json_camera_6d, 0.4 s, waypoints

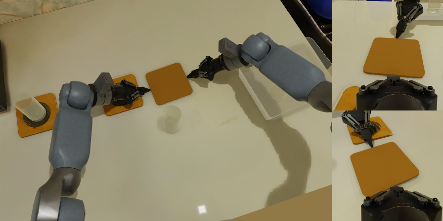R 87 -130 1097, -68 21 70, 10 -92 38, 0. L -67 -76 1081, 71 -11 70, 46 82 -34, 0. Camera 976, 0 -38 -92
{"right": {"position": [0.087, -0.130, 1.097], "rotation": [-0.728, -0.328, -0.602, 0.102, -0.920, 0.377], "gripper": 0.000}, "left": {"position": [-0.067, -0.076, 1.081], "rotation": [0.536, -0.557, -0.634, 0.458, 0.823, -0.336], "gripper": 0.000}}

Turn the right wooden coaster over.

{"right": {"position": [0.061, -0.134, 1.044], "rotation": [-0.708, -0.314, -0.633, 0.069, -0.923, 0.380], "gripper": 0.000}, "left": {"position": [-0.055, -0.076, 1.079], "rotation": [0.610, -0.561, -0.560, 0.446, 0.827, -0.342], "gripper": 0.000}}
